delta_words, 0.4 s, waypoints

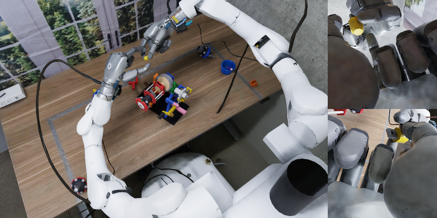R -62 692 621, -21 45 -86, 48 -72 -50, 14, tips -54 -143 232, -54 -166 234, -24 -130 145, -1 -129 144, 15 -131 138. L -67 691 616, 82 24 52, -25 -67 70, 41, tips -58 144 223, -59 196 222, -26 152 124, -7 162 127, 13 158 114. Camera 1093, 0 87 50, 100 0 0

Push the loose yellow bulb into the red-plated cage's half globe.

R right 0 open 19t499501500i500500500r500500500l500500500 L right 1 down 1 away 1 tipaway 0 close 41t507513496i507484497
